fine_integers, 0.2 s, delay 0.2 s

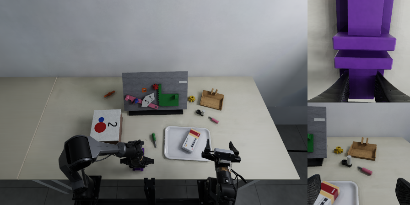R 180 -323 189, 97 -10 -23, -10 -99 1, 98. L 110 63 30, -1 3 -100, 3 -100 -3, 30. Camera -168 -41 1030, 56 3 -83, 4 -100 -1
17984,-32318,18875,24069,-1195,19035,9820,10966,6304,3033,-31142,-530,77,2997

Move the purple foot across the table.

17984,-32319,18878,24067,-1195,19035,9820,11018,5724,2347,-31410,-673,-30,0
